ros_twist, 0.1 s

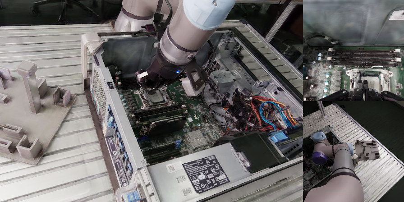R 333 -72 59, -26 0 -97, -1 100 0, 0. Camera 696 -316 491, -55 39 -74, 36 91 21

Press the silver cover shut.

twist: {linear: {x: 0.002, y: 0.001, z: -0.006}, angular: {x: 0.00, y: 0.00, z: 0.00}}
gripper: {position: 0.000}
